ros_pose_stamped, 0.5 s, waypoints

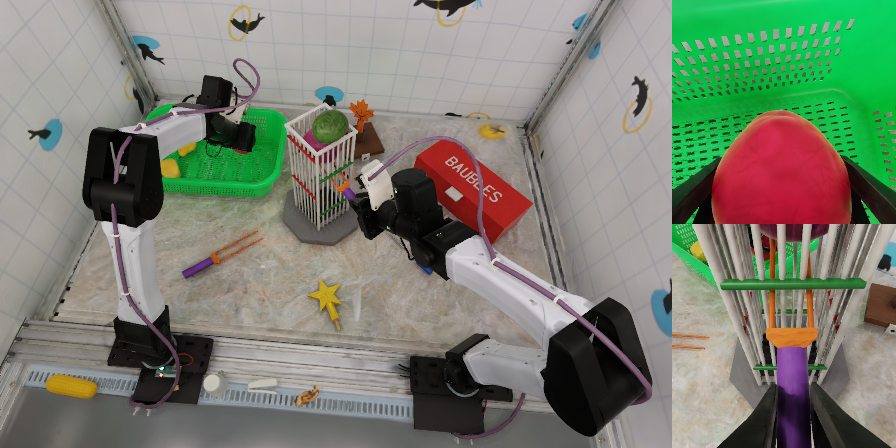R 295 -69 185, 62 60 -51, 70 -71 0, 18. L 537 241 79, 57 -9 -82, -13 -99 1, 63. Camera -156 -47 829, 52 2 -85, 8 -100 2
right_pose: {position: {x: 0.2954, y: -0.0685, z: 0.1852}, orientation: {x: -0.804, y: -0.328, z: -0.459, w: 0.188}}
right_gripper: {position: 0.0176}
left_pose: {position: {x: 0.5375, y: 0.2411, z: 0.0792}, orientation: {x: 0.952, y: -0.062, z: 0.300, w: 0.026}}
left_gripper: {position: 0.0634}

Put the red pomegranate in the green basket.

right_gripper: {position: 0.0000}
left_pose: {position: {x: 0.5344, y: 0.2441, z: 0.0611}, orientation: {x: 0.954, y: -0.055, z: 0.294, w: 0.017}}
left_gripper: {position: 0.0586}
